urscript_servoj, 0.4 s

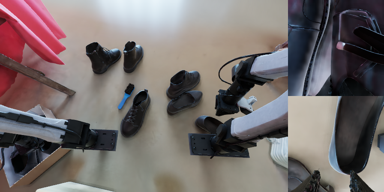R joints -19 92 34 -43 0 82, 154 -302 136, -19 6 -98, -96 19 19, 36. L joints 92 115 36 4 -6 43, -25 544 62, -11 24 -96, 74 -63 -24, 6. Camera -73 9 705, 46 6 -89, 5 -100 -4
servoj([-0.3243, 1.6057, 0.5986, -0.7547, -0.0027, 1.4384]) # right
rq_move(157) # right
servoj([1.6069, 2.0074, 0.6228, 0.0658, -0.1110, 0.7575]) # left
rq_move(239) # left

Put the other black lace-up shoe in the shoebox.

servoj([0.3279, 1.5576, 0.7782, -0.8928, -0.0949, 1.7102]) # right
rq_move(137) # right
servoj([1.6025, 2.0238, 0.5819, 0.1185, -0.1049, 0.7546]) # left
rq_move(255) # left
